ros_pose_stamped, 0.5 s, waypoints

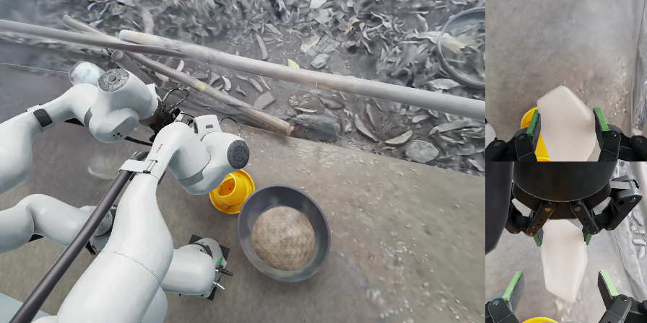R 384 -80 277, 14 74 -66, 98 -19 0, 90. L 398 -17 254, -1 0 -100, 98 -17 -1, 66. Camera 212 -471 1031, 20 23 -95, 32 -93 -16
right_pose: {position: {x: 0.3837, y: -0.0796, z: 0.2768}, orientation: {x: -0.703, y: -0.581, z: -0.316, w: 0.262}}
right_gripper: {position: 0.0905}
left_pose: {position: {x: 0.3981, y: -0.0166, z: 0.2542}, orientation: {x: -0.766, y: -0.642, z: 0.004, w: 0.002}}
left_gripper: {position: 0.0663}

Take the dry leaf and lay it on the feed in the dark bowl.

right_pose: {position: {x: 0.3914, y: -0.0616, z: 0.2579}, orientation: {x: -0.700, y: -0.589, z: -0.308, w: 0.261}}
left_pose: {position: {x: 0.3984, y: -0.0170, z: 0.2545}, orientation: {x: -0.768, y: -0.641, z: 0.000, w: 0.001}}
left_gripper: {position: 0.0257}
